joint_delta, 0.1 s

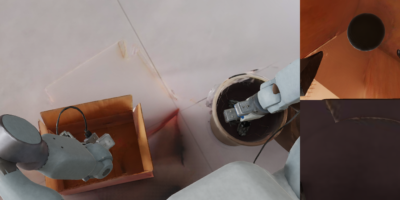R joints 15 34 -129 93 45 4 -1, 224 -325 60, 6 30 -95, 98 -22 0, 91. L joints -26 -78 131 -102 -99 29 -45, 406 232 132, 43 27 -86, -87 -12 -47, 100. Camera 121 63 1446, 22 -12 -97, -47 -88 0

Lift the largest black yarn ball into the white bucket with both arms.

R491504502490496507505511 L503502503503502499503501
